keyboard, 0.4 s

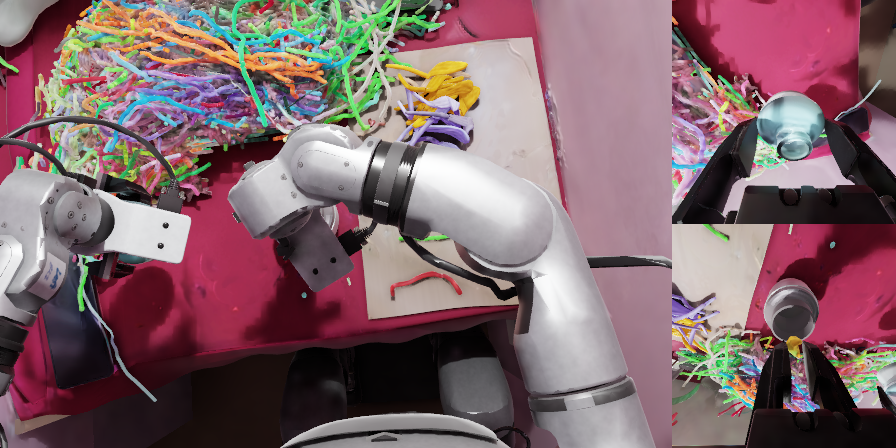R -105 590 100, -9 99 14, -85 0 -53, 15. L -282 585 68, -1 100 -1, -19 -1 -98, 67. Camera 718, -10 99 13, 100 10 0

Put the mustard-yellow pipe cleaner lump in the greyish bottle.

R> d1 f16 x15 L> x13
